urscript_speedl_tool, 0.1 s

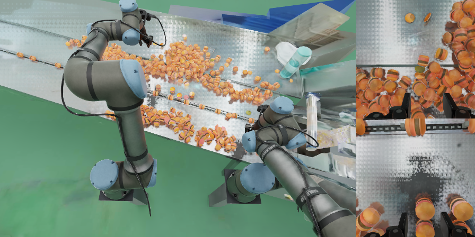R 399 945 392, 0 100 0, 95 0 -32, 44. L -187 815 918, 10 95 29, 95 0 -32, 43. Camera 999, 1 88 47, 100 -1 0

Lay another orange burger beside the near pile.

speedl(in_tool([0.134, -0.270, -0.041, -0.02, -0.03, -0.13]), a=5) # right
rq_move(127) # right
speedl(in_tool([0.000, 0.000, 0.000, 0.00, 0.00, 0.00]), a=5) # left
rq_move(128) # left
